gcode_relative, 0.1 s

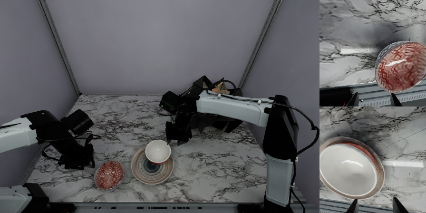R 237 -67 127, 0 19 -98, -2 -98 -19, 42. L 133 265 115, 2 -20 -98, 7 -98 20, 41. Camera -166 5 668, 77 -2 -64, 0 -100 2

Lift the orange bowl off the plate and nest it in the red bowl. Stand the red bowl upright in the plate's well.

T1 G91 G1 X-0.2 Y0.4 Z0.2 A0.0 B0.0 C0.0 S41.6
T2 G91 G1 X-0.2 Y0.3 Z-0.1 A0.0 B0.0 C0.0 S42.2
